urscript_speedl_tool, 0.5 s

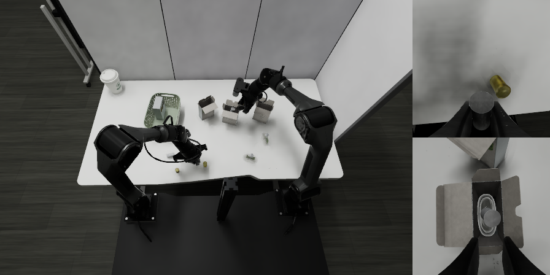R 148 791 599, -42 90 15, 31 -1 95, 21. L -50 869 367, 30 95 -8, 93 -28 24, 17. Camera 934, -1 88 48, 100 1 0

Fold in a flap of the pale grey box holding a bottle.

speedl(in_tool([-0.017, 0.002, -0.010, 0.00, 0.00, -0.01]), a=5) # right
rq_move(205) # right
speedl(in_tool([-0.012, 0.077, -0.029, -0.29, 0.35, 0.48]), a=5) # left
rq_move(228) # left
